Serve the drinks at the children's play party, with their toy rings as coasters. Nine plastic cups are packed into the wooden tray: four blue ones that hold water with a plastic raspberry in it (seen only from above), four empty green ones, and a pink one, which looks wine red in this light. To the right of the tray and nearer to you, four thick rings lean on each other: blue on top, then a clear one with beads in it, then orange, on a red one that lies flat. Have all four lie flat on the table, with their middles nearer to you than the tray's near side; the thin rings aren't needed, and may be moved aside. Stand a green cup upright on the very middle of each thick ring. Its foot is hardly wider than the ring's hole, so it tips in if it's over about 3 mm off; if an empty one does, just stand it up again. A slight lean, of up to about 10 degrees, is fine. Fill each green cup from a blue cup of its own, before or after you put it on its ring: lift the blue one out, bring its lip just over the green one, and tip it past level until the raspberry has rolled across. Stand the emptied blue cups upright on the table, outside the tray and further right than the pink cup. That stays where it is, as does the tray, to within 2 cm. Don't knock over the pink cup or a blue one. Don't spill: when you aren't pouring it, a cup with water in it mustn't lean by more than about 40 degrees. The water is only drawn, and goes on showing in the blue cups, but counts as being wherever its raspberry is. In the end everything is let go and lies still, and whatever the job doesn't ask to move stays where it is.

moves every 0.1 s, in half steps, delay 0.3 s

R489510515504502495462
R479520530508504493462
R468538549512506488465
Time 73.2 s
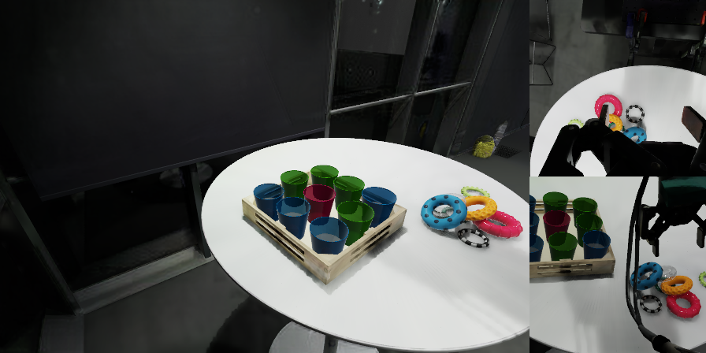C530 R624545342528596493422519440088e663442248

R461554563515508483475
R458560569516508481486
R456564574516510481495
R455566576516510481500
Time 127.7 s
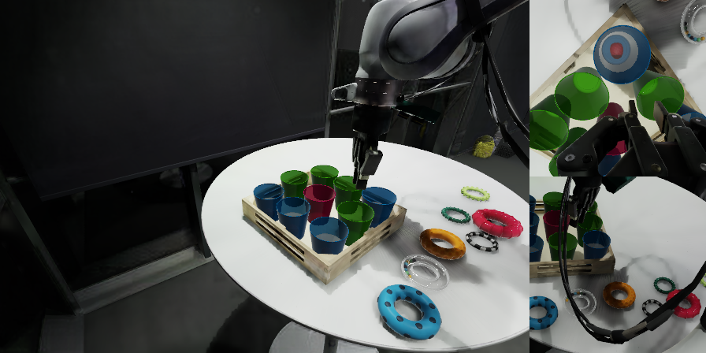C530 R551579377493599487494486401027e635465309

R487502498499492497500
R491502496499492497500
R494500495499492497500
R495498493499492497500
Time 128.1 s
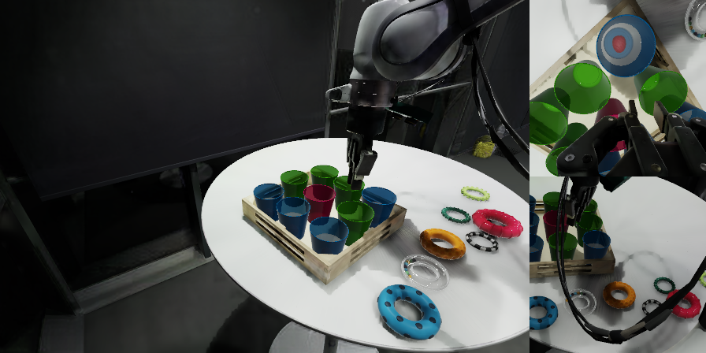C530 R549580378493599486496486401027e634467311

R496498494499494497500
R496498494
hold
hold
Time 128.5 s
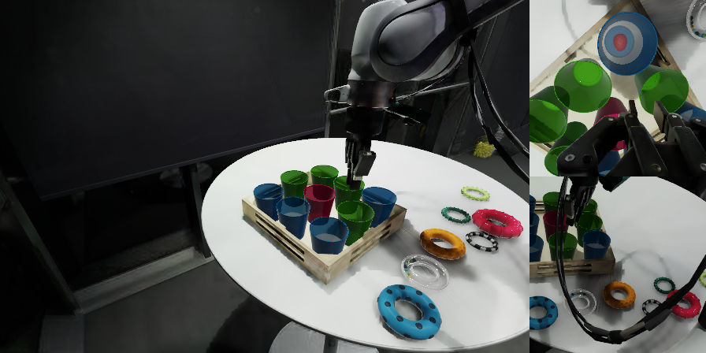C530 R548580377494599485498485401027e633467311

R504502502
R505502504
R503502504
hold
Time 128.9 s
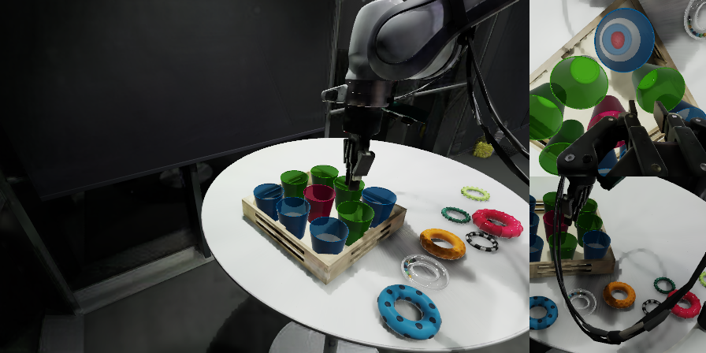C530 R547580377495599485500485401027e633468311

hold
hold
hold
hold
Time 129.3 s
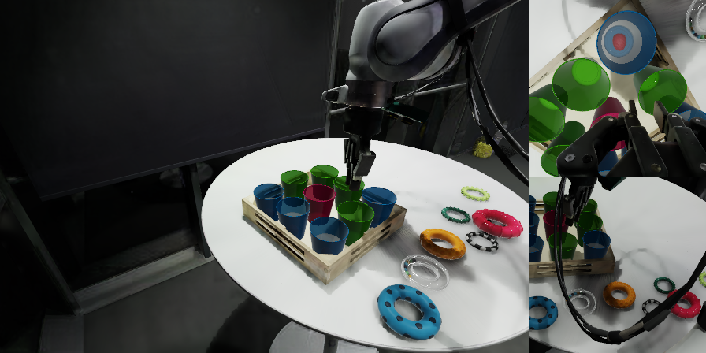C530 R548580377495599485499485401027e632468311

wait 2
R498526499
R495546497
R492560498
R488562501
R489546504
R489536504
R492526503
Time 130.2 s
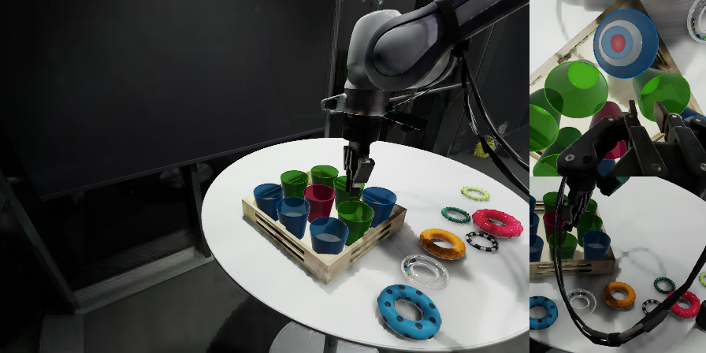C530 R548587376496599484500484401027e631470312

R492522503
R495522502
R496522500
R496518500
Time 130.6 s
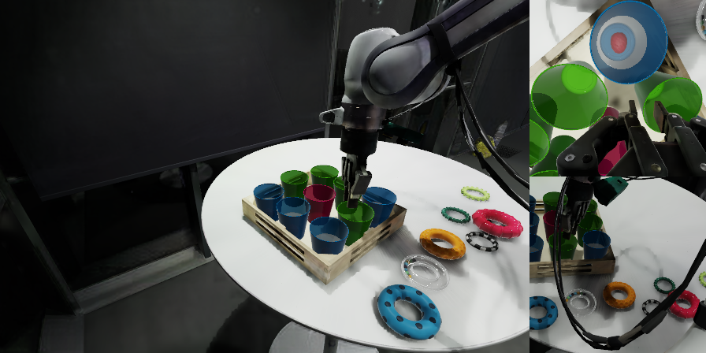C530 R547592376496599483500483401027e630472314

R498518499
R500518496
R500514496
R502510496
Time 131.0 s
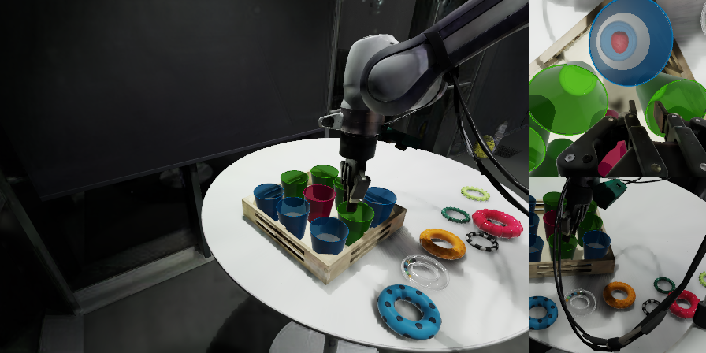C530 R547594375496599483500483401027e630473315

R502506496
R501504498
hold
hold
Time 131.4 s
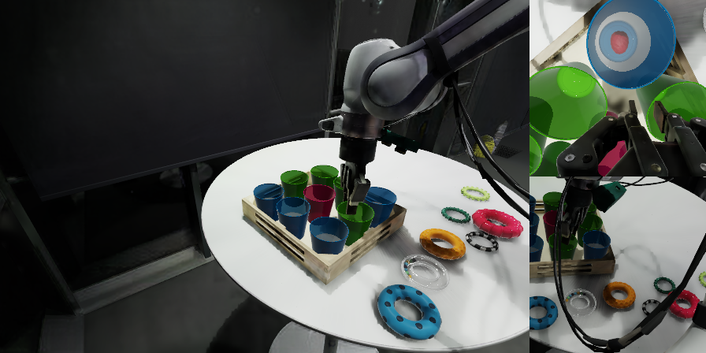C530 R547595375496599483500483401027e630474315

R502502496504502502473
R504498497503502499473
R505496498501502498476
R505492498500500500486
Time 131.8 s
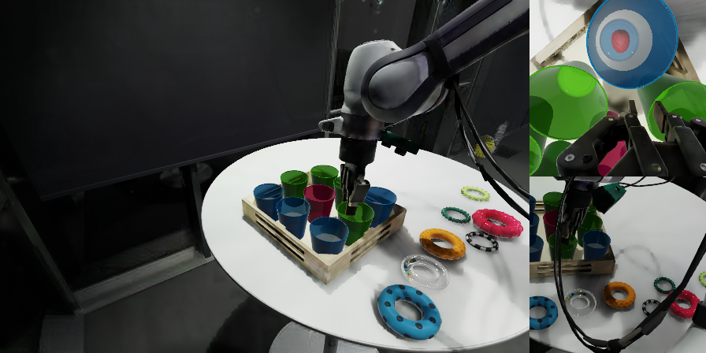C530 R547596375495599485500485401024e630474315

R503492499
R504492497
R503494499
R503496499
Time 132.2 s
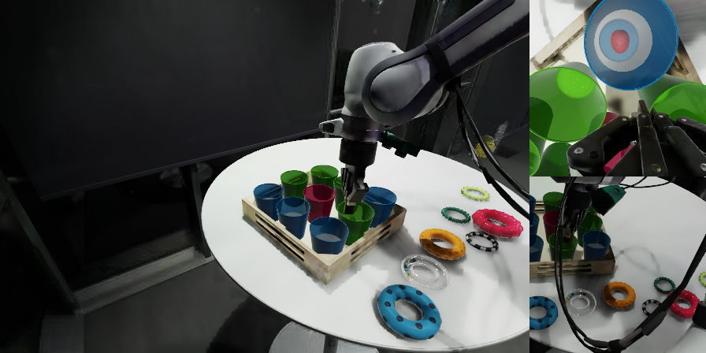C530 R547596375495599485500485401003e630474315

hold
hold
hold
hold
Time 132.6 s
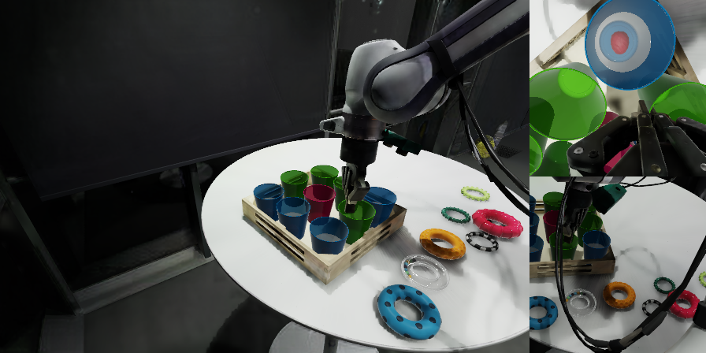C530 R548595375495599486499486401003e630473315

R497500496
R497500496
R497500496
R497500496
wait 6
R504482495
R506460492
R511422490
R517386488501502498497
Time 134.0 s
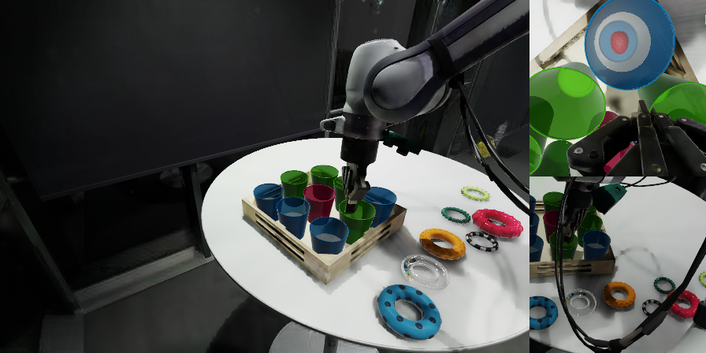C530 R547595375494599485500485401003e631472314

R523362475502516496497
R529354463503528495497
R536390439503534495497
R540428417503536495497
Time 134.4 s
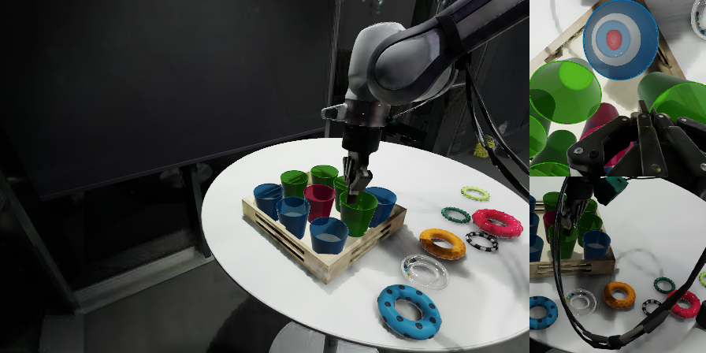C530 R547584374493598484499484401003e633467310

R541462409503534495497
R542494407503534495497
R540512413504536495497
R538522416506536496497
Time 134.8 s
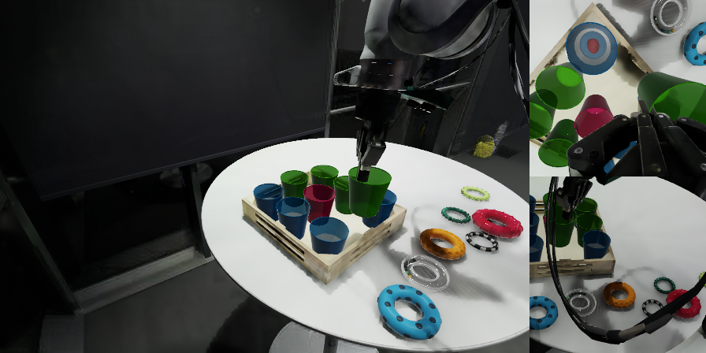C530 R550569364492598484484483403003e637457299

R534528419507536499497
R532532420507536499497
R528532423507534499497
R525534424507534499497
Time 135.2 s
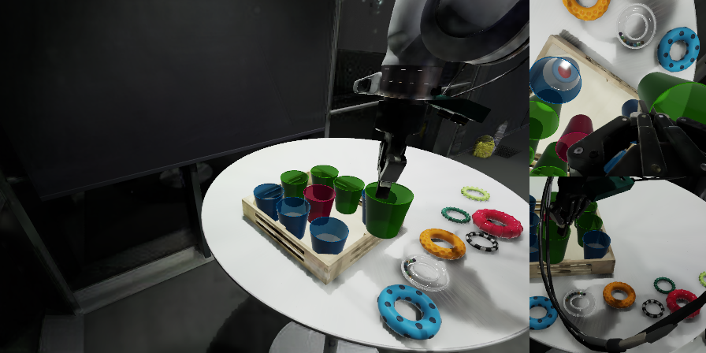C530 R555573350492598485469483406003e639451290

R522532431507532499497
R518530440507530499497
R513522453507526499497
R507518466508522502497
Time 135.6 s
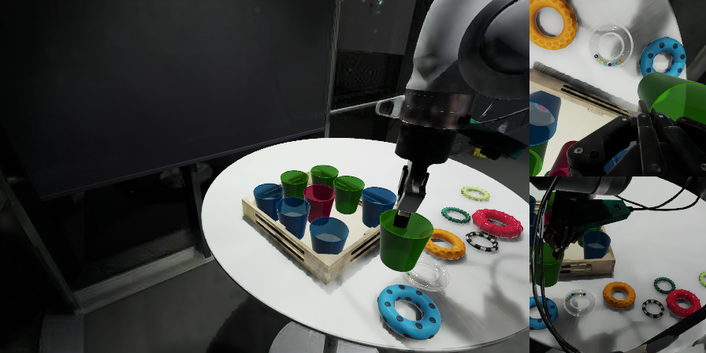C530 R559580337491599486456483412003e641448283

R503512475508520502497
R500508482506518501497
R497506488506514501497
R494502490505512503497
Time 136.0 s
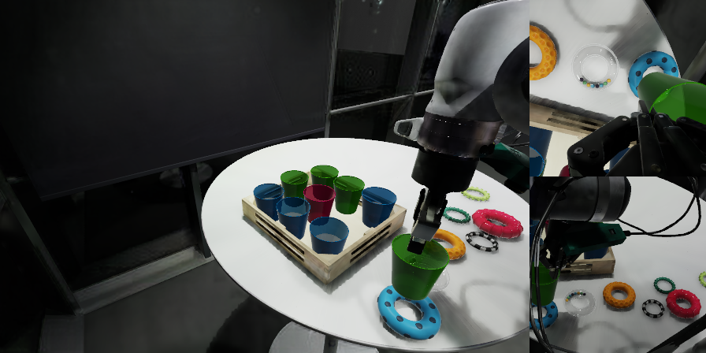C530 R562585330490599488447485416003e641447280

R493502492505512503497
R493502492505512503497
R491502491505512503497
R489498495504510502497
